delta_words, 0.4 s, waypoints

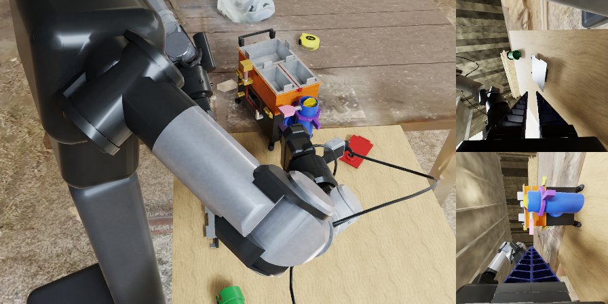R 122 710 760, -15 10 98, 5 99 -9, 0. L -32 784 721, 24 52 -82, -6 85 52, 20. Camera 895, 0 73 69, 100 0 0

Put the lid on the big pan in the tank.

R right 0 L left 20 down 54 near 19 tipnear 6 cw 1 tipright 1 open 1
